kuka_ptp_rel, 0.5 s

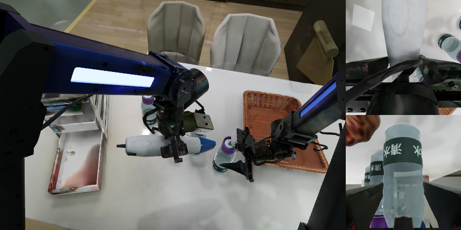R joints -16 132 53 -21 -55 -100, 296 -179 86, 10 82 -56, -99 14 3, 55. L joints -46 116 80 -50 1 36, 273 -12 193, 1 -5 -100, 98 18 0, 54. Camera -2 -8 693, 60 -1 -80, 2 -100 3

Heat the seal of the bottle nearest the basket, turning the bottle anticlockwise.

R: PTP_REL {A1 3.20, A2 11.76, A3 24.18, A4 -35.70, A5 8.83, A6 -29.35}
R: GRIP(40.9)
L: GRIP(13.8)
